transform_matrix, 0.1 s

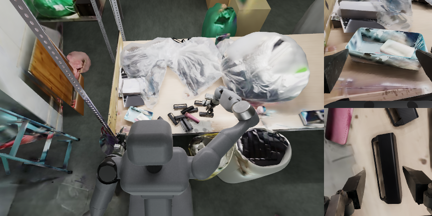R 531 -401 52, 3 15 -99, 99 -16 0, 54. L 362 219 135, 95 -16 -27, -16 -99 1, 88. Camera -177 -49 1339, 51 2 -86, 0 -100 -2
right matrix: 0.155 0.988 0.025 0.531 0.976 -0.157 0.148 -0.401 0.150 0.002 -0.989 0.052; gripper: 0.054
left matrix: 0.268 -0.165 0.949 0.362 -0.033 -0.986 -0.162 0.219 0.963 0.013 -0.270 0.135; gripper: 0.088

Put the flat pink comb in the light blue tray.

right matrix: 0.259 0.963 0.076 0.518 0.938 -0.270 0.216 -0.381 0.229 0.015 -0.973 0.061
left matrix: 0.268 -0.165 0.949 0.362 -0.032 -0.986 -0.162 0.219 0.963 0.013 -0.270 0.135
